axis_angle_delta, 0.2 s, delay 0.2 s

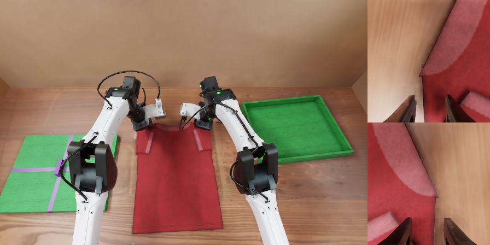R 563 -54 23, 24 31 -92, 97 -16 20, 27. L 556 143 25, 19 -30 -93, -96 -26 -11, 27. Camera 62 5 783, 55 0 -83, -1 -100 0

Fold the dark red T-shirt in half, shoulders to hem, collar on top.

right position: 0.1 0.0 -0.1; gripper: 2.4
left position: 0.0 0.1 -0.2; rotation: 0.34 0.90 0.28 0.3; gripper: 2.4
